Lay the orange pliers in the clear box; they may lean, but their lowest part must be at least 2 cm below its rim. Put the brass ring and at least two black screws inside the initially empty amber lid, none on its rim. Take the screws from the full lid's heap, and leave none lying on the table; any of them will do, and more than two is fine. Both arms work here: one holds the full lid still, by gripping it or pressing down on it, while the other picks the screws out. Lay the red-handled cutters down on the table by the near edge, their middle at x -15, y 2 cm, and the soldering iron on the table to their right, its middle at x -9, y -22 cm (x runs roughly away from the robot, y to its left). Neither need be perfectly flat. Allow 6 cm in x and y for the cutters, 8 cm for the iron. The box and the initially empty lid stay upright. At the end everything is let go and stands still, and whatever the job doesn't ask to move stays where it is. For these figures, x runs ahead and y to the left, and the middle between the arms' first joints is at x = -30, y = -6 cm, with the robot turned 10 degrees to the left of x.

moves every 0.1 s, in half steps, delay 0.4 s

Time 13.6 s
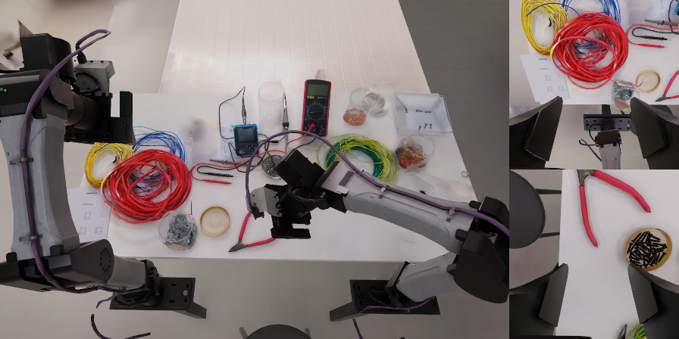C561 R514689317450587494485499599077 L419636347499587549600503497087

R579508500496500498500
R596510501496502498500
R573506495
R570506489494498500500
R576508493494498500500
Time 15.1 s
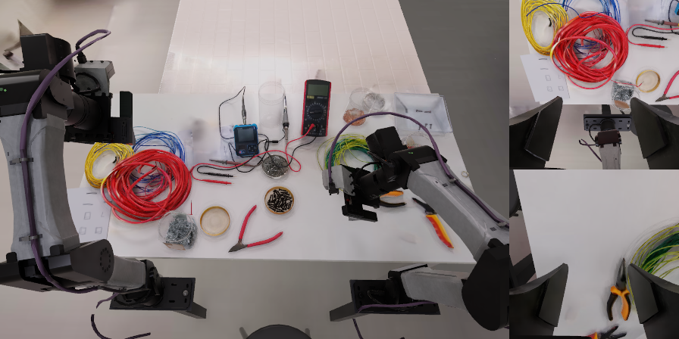C561 R557690330451587504502496600077 L419636347499587549600503497087

R553502494493496504500
R558496497495496504500
R579498503495502504500
R554498495493498504500
R550500494493498504500
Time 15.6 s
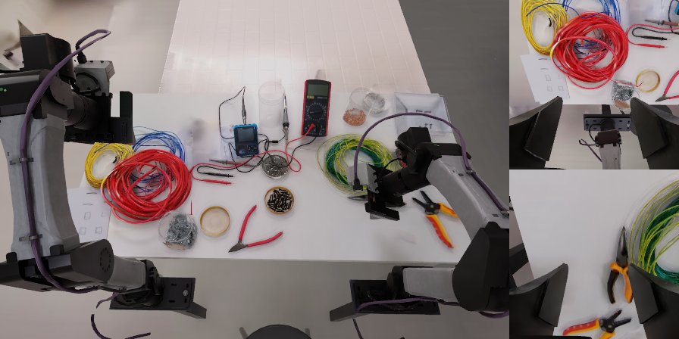C561 R571692331451587504505498600077 L419636347499587549600503497087

R556502497493498504500
R569504501493502504500
R559522513493506504500
R538540520493508504500
R504550520491508502500
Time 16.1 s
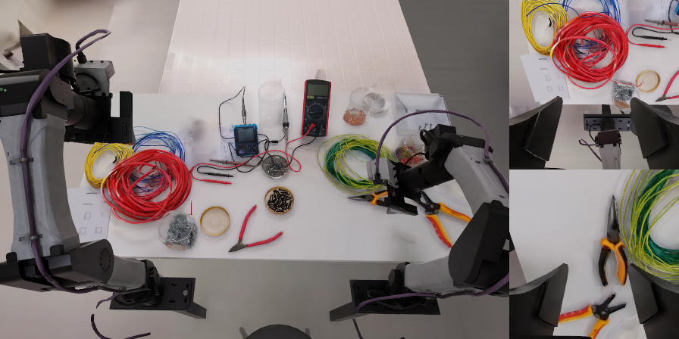C561 R586693336451587507508497600077 L419636347499587549600503497087

R485548526496508501500
R479534518497510500500
R471534506494510502500
R472534498493512504500
R476530494491510505500
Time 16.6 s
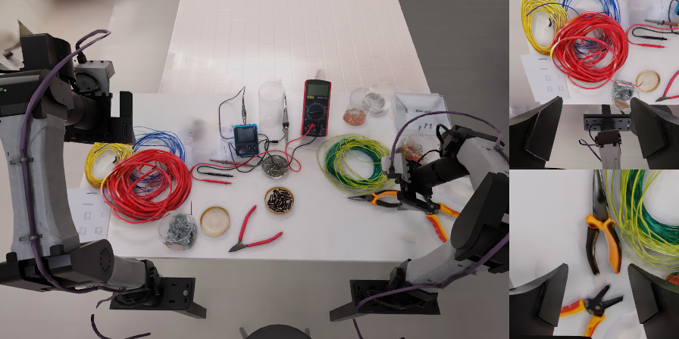C561 R593699342450586508513498599077 L419636347499587549600503497087

R484532490491508505500
R490532488491508505500
R488532484491506505500
R489532481490506506500
R490532482491504505500
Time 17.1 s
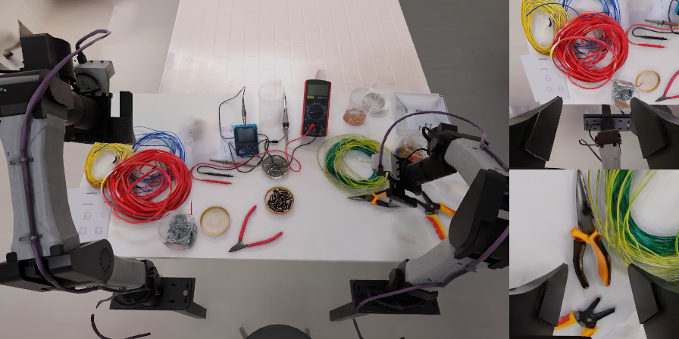C561 R590702345452587511515496599077 L419636347499587549600503497087

R489528481491504505500
R489528481491504505500
R490526482491504505500
R489526481491504505500
R489526481491504505500
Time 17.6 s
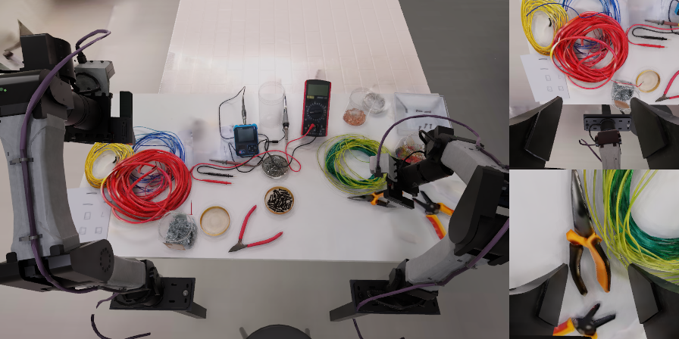C561 R590706345452587511516496599077 L419636347499587549600503497087

R489526481491504505500
R489526481490504506500
R489526481490504506500
R489526481491504505500
R489526481491504505500
R489526481491504505500
R490514479490504506500
R493504477490506506500
R492500478491506505500
R492496478491506505500
R492502478491504505493
R492506478491506505493
R492512478491506505495
R492518478491506505500
R492522478491506505500
R492526478491504505500
R492526478491504505500
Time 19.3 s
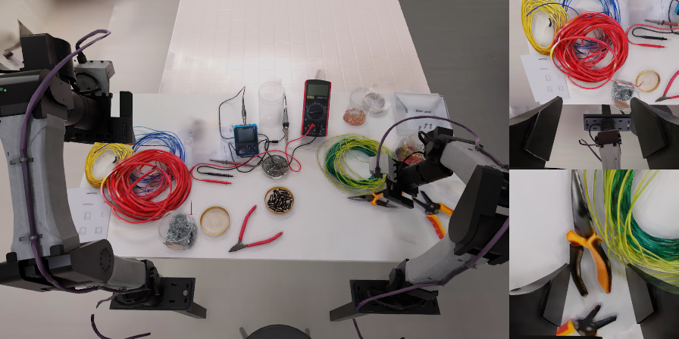C561 R590706345452587511516497599071 L419636347499587549600503497087

R492526478491504505500
R492526478491504505500
R492526478491504505500
R492526478491504505500
R492526478491504505500
R492526478491504505500
R492526478491504505500
R493512477491504505500
R495498476491504505500
R495494476491504505500
R493488477491504505500
R493488477491502505500
R493488477491502505500
R493490477491502505500
R494490478494504505500
R494490481494504505500
R496490483495504504500
R495492488
R496494493
R498498494
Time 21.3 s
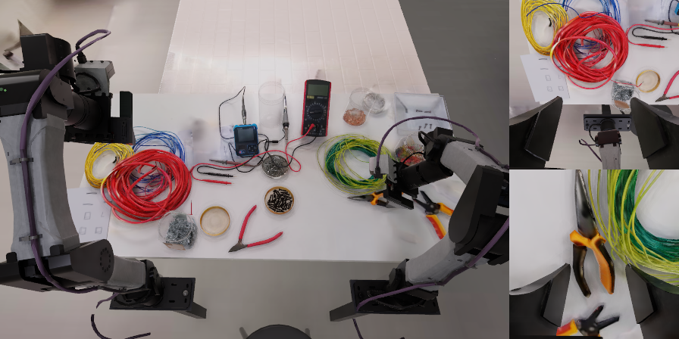C561 R590706344451587509517499599071 L419636347499587549600503497087

hold
hold
hold
hold
R499510498
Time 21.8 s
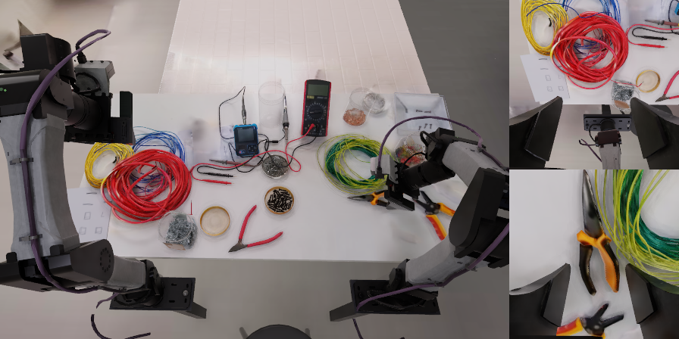C561 R589705342450586509517500599071 L419636347499587549600503497087

R499518498
R497518500
R498522501
R501526507
R502526509
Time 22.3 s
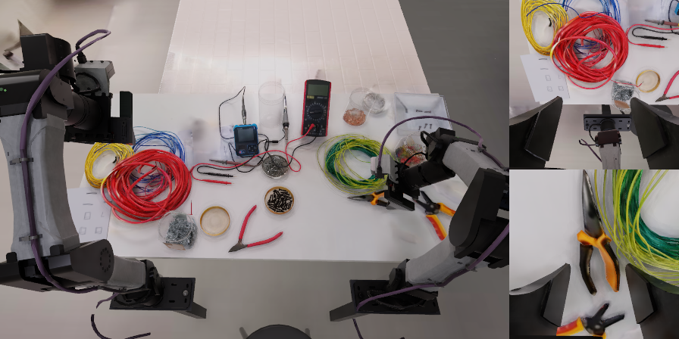C561 R589705342450586509518501598071 L419636347499587549600503497087

R501526510
R501530510
R501530510
R501528510
R502530509
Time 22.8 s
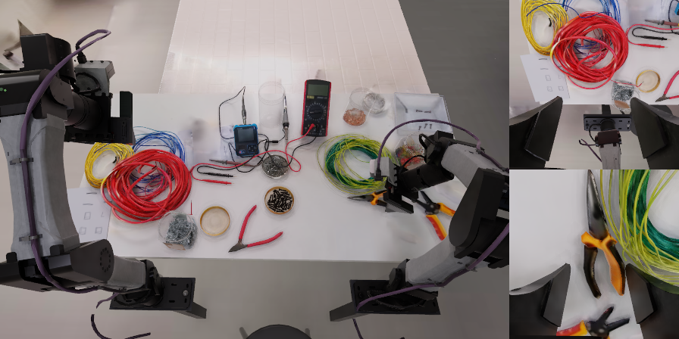C561 R589706341450586508518502598071 L419636347499587549600503497087

R502530509
R501528510
R502528509
R502528509
R502530509
R505512512502496499515
R507494515502496499515
R507492518503496497510
R508490525507496496500
R506496516
R505500512
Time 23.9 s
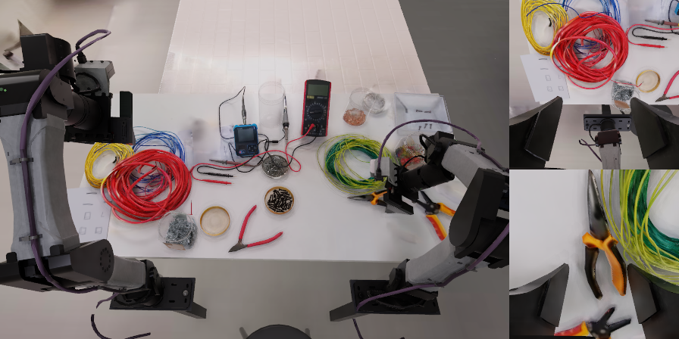C561 R588706340449586507519503598080 L419636347499587549600503497087

R505504512
R505506512
R505512512
R505516512
R505520512
R505526512
R505530512
R504534510
R504534507
R504534507
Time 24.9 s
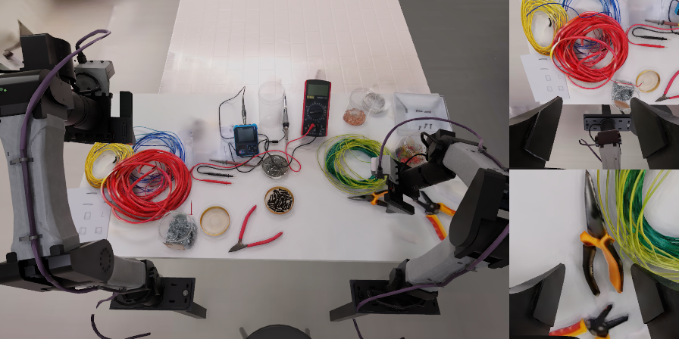C561 R589705342449586509519501598085 L419636347499587549600503497087

R504530507
R504526507
R504524507
R502524506
R502524506
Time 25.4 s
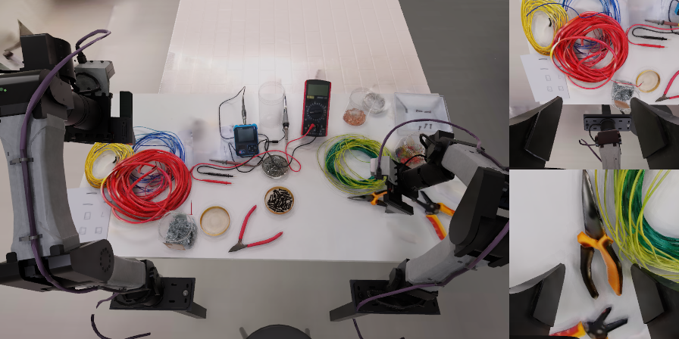C561 R589707342450586509519501598085 L419636347499587549600503497087

R502520506
R502512506
R502504506
hold
hold
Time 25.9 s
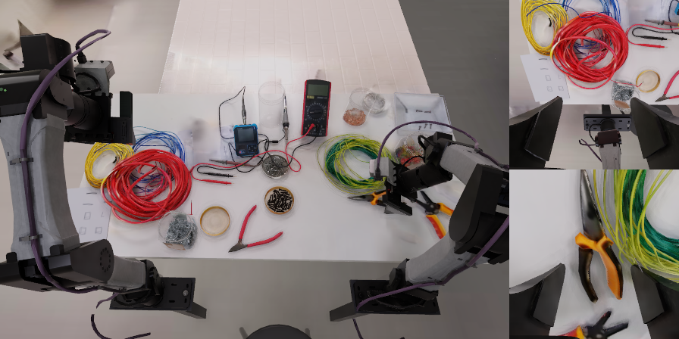C561 R589709342449586509519501598085 L419636347499587549600503497087

hold
hold
R500500497497500500460
R500500497497500500460
R500500497497500500460
